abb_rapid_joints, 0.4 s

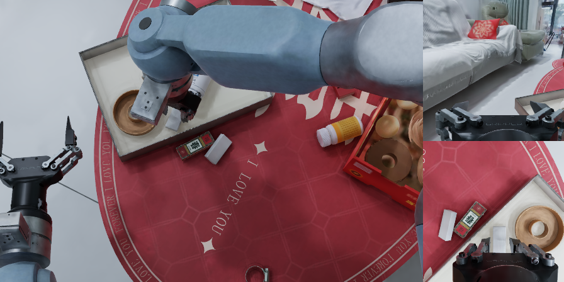R joints 34 79 -95 71 17 -2 -57, 515 -21 20, -1 1 -100, 61 79 0, 33. L joints 73 -80 -31 -114 -8 24 7, 534 198 127, 94 -17 -29, -18 -98 -1, 104. Camera 164 7 1101, 26 -7 -96, -26 -97 0
T_ROB_R: MoveAbsJ [34.4,79.1,-94.6,70.8,16.5,-1.6,-56.8], vmax, fine, tool0;
T_ROB_R: g_MoveTo 33.4;
T_ROB_L: MoveAbsJ [72.7,-80.1,-30.6,-114.3,-7.9,24.4,6.8], vmax, fine, tool0;
T_ROB_L: g_MoveTo 103.6;

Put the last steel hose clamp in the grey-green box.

T_ROB_R: MoveAbsJ [39.7,73.7,-91.0,82.1,18.8,-12.5,-60.6], vmax, fine, tool0;
T_ROB_R: g_MoveTo 34.2;
